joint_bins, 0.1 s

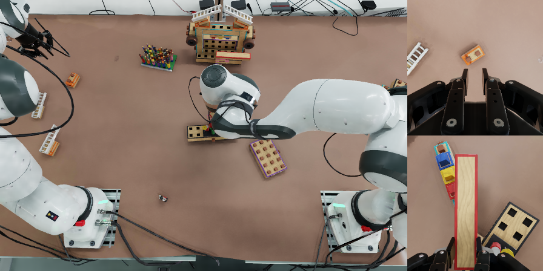R joints 67 29 -10 -105 -8 134 117, 374 14 119, 16 -7 -98, -80 -60 -8, 31. L joints -28 19 50 -114 -21 129 -8, 583 708 210, 8 1 -100, 64 -77 5, 23. Camera -49 58 1044, 33 1 -95, 1 -100 -1

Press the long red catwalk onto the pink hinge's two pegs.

129 129 128 130 127 124 129 0 128 128 128 128 128 128 128 65
